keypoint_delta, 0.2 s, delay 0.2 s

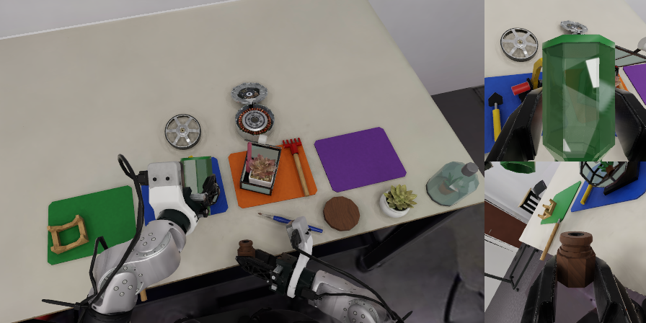R 5 651 157, -89 17 43, 40 75 52, 30. L -77 546 266, 23 46 86, 95 -30 -10, 50. Camera 712, 0 88 48, 100 0 0

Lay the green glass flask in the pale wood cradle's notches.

R500500500511522516488477485 L445500495429530505508502490
